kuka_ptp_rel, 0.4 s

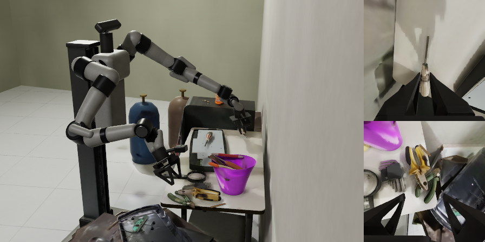R joints 12 44 13 -129 48 69 17, 448 -344 78, 59 -12 -80, 2 -99 17, 85. L joints -48 26 -45 -50 -16 36 -54, 581 326 43, 18 10 -98, -85 -49 -21, 20. Camera 939 -1664 833, -31 89 -34, 94 33 0

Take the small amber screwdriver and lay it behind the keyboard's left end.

R: PTP_REL {A1 -1.73, A2 -10.84, A3 4.46, A4 6.25, A5 -4.55, A6 4.51, A7 -3.73}
R: GRIP(85.7)
L: PTP_REL {A1 1.53, A2 -3.40, A3 4.02, A4 5.17, A5 -4.39, A6 -2.96, A7 0.52}
L: GRIP(0.0)
